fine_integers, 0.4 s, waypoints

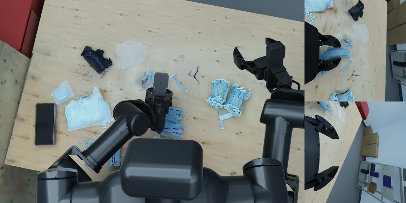R 482 -335 224, 79 22 -57, 27 -96 1, 105. L 353 -19 51, 49 -7 -87, -15 -99 0, 44. Camera 87 19 1496, 16 -1 -99, -4 -100 0
48220,-33516,22382,-26522,-3743,-13933,10520,35295,-1909,5117,29984,-2241,7862,4440

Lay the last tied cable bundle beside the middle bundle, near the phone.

48220,-33516,22383,-26522,-3743,-13933,10520,34871,-1021,9659,29882,-2202,7955,0
